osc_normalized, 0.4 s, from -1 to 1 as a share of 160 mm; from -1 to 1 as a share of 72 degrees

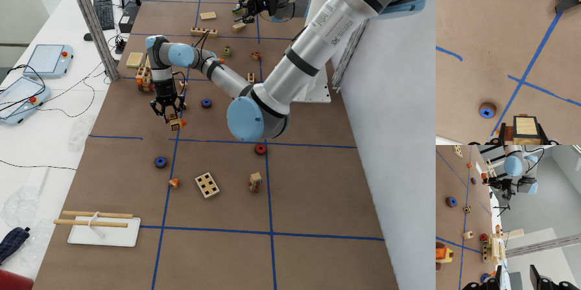R 353 -159 278, 85 51 -14, 26 -15 95, 45. L 608 392 139, -13 42 -90, -93 -37 -4, 43. Camera 385 1124 1007, 2 -57 -82, -100 -4 0

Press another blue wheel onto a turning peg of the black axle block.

[0.000, 0.000, 0.000, 0.000, 0.000, 0.000, -0.05, 0.171, 0.436, -0.179, -0.031, 0.019, -0.259, 0.93]
